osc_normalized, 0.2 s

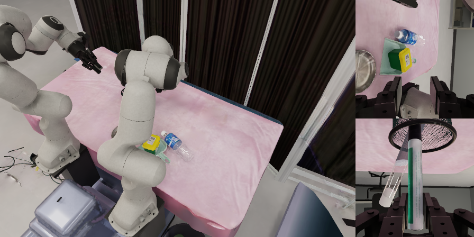R 458 166 185, -29 85 -43, -95 -32 1, 15. L 314 249 322, 5 -86 -50, 3 -50 86, 30. Camera -312 -667 1160, 53 37 -76, 58 -82 0

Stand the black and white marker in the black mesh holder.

[0.000, -0.002, -0.126, -0.003, -0.001, -0.004, 1.00, 0.000, 0.000, 0.000, 0.000, 0.000, 0.000, 0.30]
